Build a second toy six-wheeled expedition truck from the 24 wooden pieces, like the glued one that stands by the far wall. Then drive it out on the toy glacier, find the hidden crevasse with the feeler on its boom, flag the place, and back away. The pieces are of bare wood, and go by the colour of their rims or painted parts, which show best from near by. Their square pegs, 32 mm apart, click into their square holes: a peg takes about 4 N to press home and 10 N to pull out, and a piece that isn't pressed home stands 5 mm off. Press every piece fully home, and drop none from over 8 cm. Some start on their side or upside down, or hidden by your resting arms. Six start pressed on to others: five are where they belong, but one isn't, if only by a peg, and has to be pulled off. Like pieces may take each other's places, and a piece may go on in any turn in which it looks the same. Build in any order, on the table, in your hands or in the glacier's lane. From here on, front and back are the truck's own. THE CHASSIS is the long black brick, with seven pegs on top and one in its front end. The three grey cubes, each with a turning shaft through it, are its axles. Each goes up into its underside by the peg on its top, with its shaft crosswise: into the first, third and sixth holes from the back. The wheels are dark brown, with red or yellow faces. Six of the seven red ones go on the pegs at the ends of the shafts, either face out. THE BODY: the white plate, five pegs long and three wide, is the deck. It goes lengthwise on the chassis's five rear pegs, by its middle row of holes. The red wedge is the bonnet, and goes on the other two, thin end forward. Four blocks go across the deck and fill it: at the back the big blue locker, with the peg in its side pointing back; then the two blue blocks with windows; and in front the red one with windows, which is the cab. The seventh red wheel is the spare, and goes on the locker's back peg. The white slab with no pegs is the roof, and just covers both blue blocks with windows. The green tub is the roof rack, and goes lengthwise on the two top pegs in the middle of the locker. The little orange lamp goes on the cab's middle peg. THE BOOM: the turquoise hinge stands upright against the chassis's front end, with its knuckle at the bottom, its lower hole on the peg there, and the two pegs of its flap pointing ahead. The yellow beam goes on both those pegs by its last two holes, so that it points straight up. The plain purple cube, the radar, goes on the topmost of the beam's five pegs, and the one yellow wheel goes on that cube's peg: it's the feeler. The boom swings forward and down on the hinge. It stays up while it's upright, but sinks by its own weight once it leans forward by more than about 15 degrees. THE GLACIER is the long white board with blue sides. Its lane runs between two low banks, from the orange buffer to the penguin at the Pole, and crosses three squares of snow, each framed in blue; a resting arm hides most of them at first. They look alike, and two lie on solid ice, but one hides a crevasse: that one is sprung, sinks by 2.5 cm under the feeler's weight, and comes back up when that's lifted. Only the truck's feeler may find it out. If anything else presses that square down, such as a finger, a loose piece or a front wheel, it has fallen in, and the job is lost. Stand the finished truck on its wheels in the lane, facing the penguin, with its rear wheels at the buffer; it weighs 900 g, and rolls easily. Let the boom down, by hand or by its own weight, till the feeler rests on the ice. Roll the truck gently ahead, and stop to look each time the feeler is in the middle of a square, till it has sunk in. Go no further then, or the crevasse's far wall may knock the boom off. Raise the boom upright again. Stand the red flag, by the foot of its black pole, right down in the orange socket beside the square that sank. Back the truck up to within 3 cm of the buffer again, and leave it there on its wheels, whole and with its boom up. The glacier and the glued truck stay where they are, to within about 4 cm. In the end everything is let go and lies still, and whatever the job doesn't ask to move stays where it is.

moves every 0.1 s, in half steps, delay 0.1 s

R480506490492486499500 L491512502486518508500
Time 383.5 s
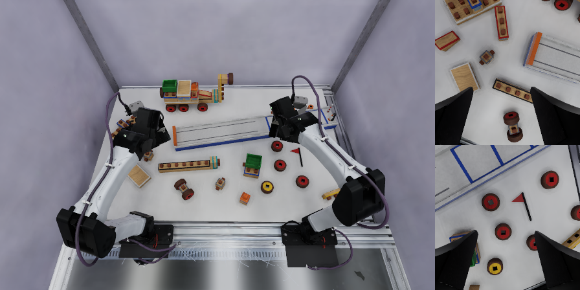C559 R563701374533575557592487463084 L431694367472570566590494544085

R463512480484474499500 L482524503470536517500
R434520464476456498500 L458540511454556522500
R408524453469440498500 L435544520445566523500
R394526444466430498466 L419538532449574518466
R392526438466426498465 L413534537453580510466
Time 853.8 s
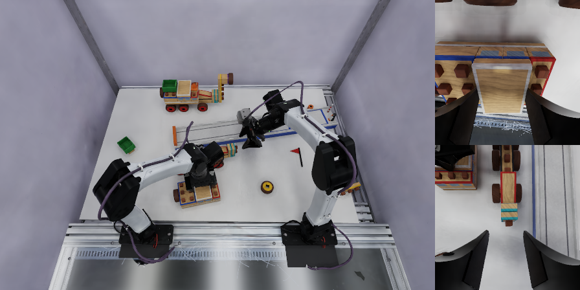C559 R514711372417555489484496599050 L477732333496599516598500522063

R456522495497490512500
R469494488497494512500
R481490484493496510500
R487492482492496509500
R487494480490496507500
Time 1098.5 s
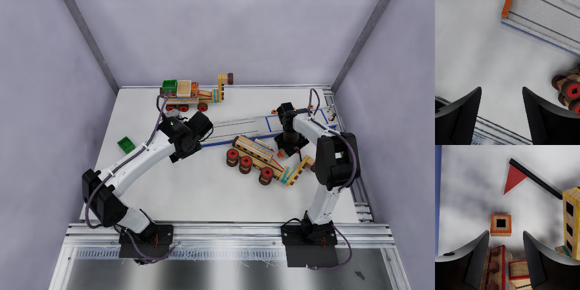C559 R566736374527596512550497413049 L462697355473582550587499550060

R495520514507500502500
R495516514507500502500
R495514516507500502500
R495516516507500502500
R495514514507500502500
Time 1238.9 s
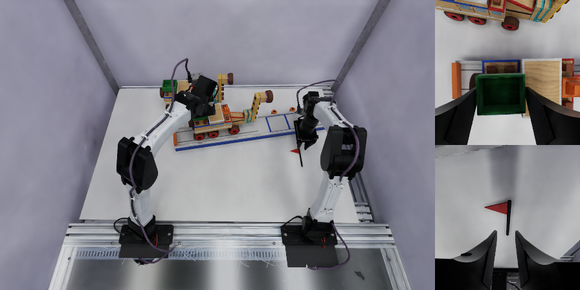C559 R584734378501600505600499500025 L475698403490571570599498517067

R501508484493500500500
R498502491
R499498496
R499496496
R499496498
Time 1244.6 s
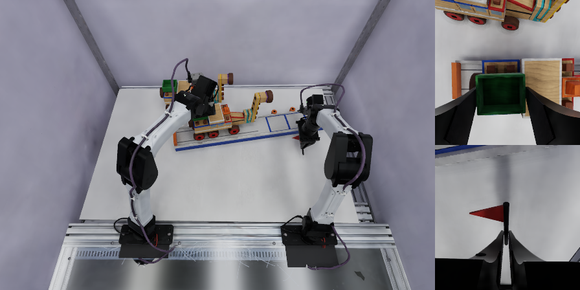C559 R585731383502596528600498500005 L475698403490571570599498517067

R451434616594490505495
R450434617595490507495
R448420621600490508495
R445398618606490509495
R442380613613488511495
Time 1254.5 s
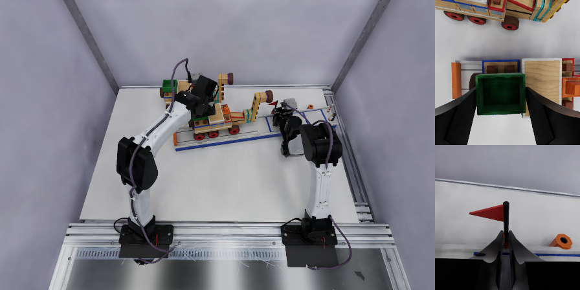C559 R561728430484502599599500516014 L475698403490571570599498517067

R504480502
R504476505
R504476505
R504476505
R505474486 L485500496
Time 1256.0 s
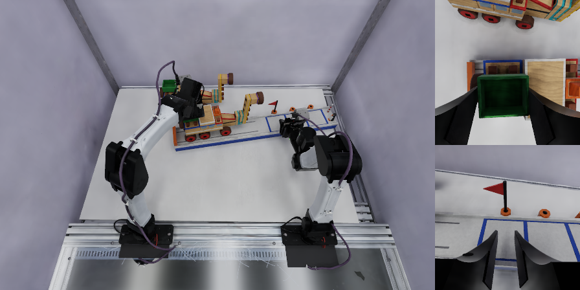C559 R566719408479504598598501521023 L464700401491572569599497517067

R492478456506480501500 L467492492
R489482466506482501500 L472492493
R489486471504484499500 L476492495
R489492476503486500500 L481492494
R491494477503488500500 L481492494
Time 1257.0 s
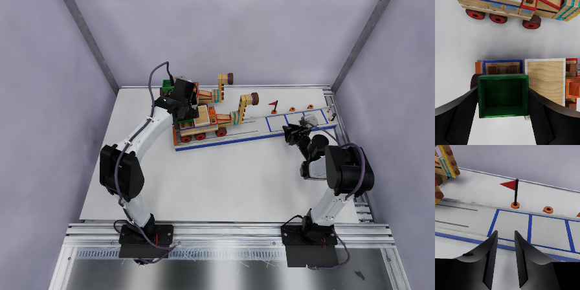C559 R566714397466502594594501534023 L459699401491572569599497516067

R492500496 L502496499
R493502498
R494504499
R494508499
R494508499
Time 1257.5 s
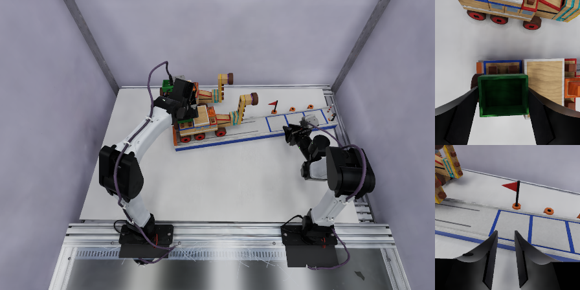C559 R566714396465501594594501535023 L459699401491572569599497516067

R497506500
R497506500
R498506501
R498506501
R500508500
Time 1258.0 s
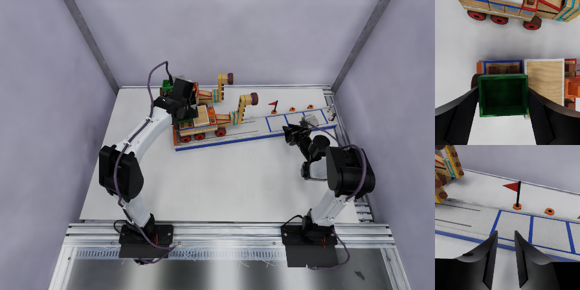C559 R566713396464501593593501536023 L459699401490571569599497516067

R501506502
hold
hold
hold
hold
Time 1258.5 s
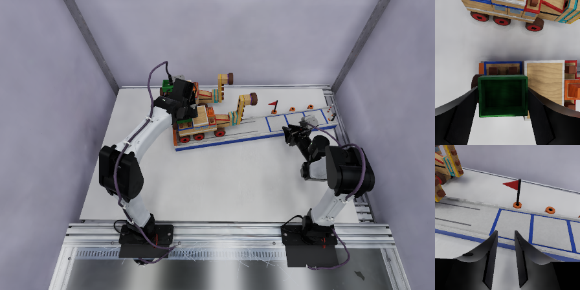C559 R566714396464501593593501536023 L458699401489571569598498517067

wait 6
L503500500502502499513
L503500500502502499513
L500500500500502500510
hold
hold
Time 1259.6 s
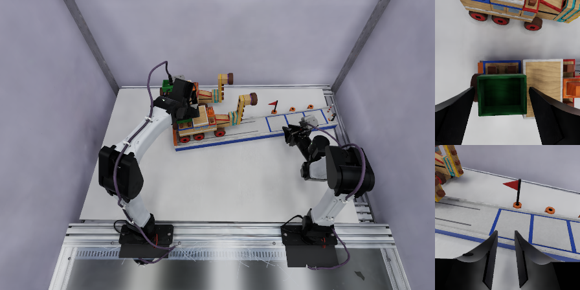C559 R566714396464501593593501536023 L459698400490571570599498517080

hold
L501478494
L502452489
L499426478
L497404470503500500500
L485416446504500502500
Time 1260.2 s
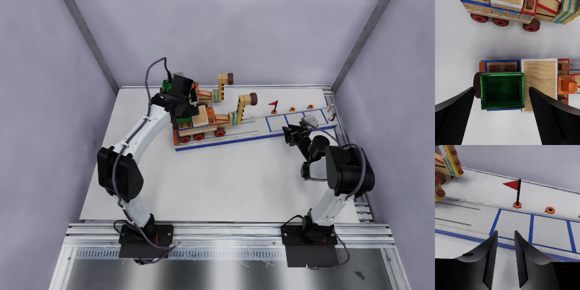C559 R566714396464501593593501536023 L459692400491571570599497516080

L475442429
L467464425501498504500
L467486435498496507500
L474508452494496509500
L479518465493496510500
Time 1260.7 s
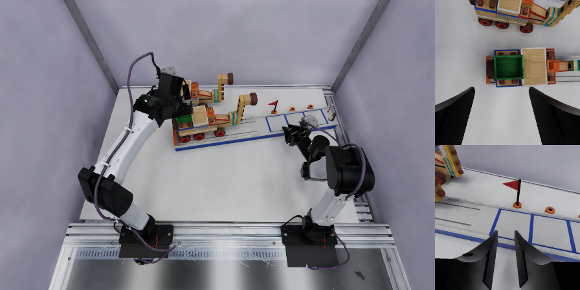C559 R566714396464501593593501536023 L456678389493566575599493515080

L483524470492496509500
L481522471493496508500
L483516473496496508500
L482512476498498507500
L485512479498498507500
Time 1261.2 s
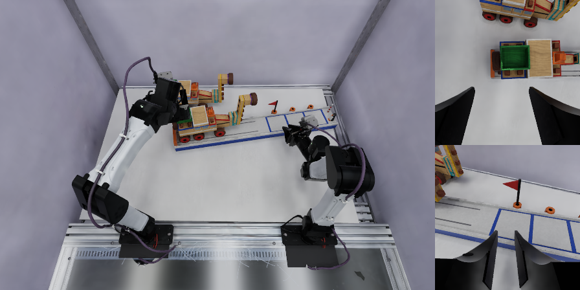C559 R566714396464501593593501536023 L454678384493567574599495515080

L486514481498498507500
L485516484498496507500
L489518488496496508500
L492516496496498508500
L494516499495498506500
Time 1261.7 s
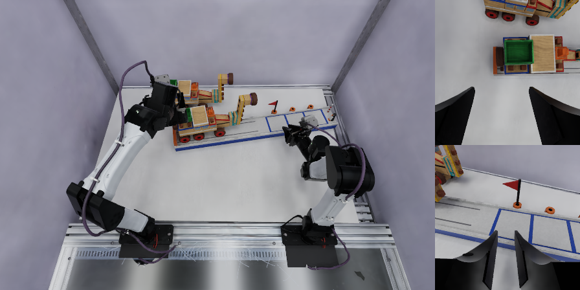C559 R566714396464501593593501536023 L452678381492566575599495515080

L493516500495498506500
L494516499495498506500
L494516499495498506500
L494516499495498506500
L496516501496498505500
L497516500496498505500
L498514501
L501510502
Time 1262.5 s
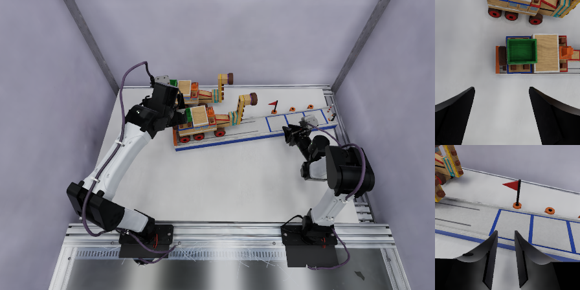C559 R566714396464501593593501536023 L451679380490566574599497516080

L502506503
hold
hold
hold
hold
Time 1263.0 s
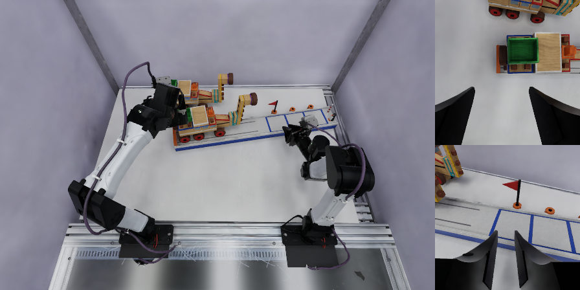C559 R566714396464501593593501536023 L451680381489567573599498516080

hold
hold
hold
hold
hold
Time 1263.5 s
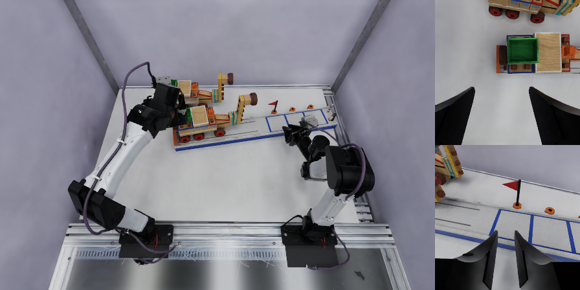C559 R566714396464501593593501536023 L451680381489567573599498516080

hold
hold
hold
hold
hold
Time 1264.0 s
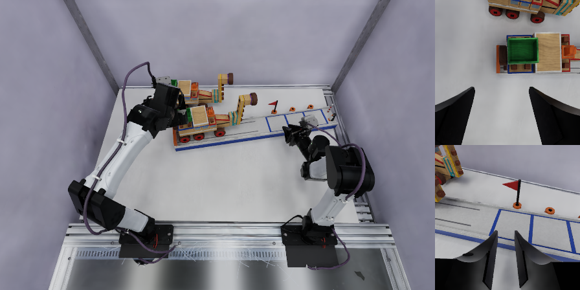C559 R566714396464501593593501536023 L451680381489567573599498516080

done
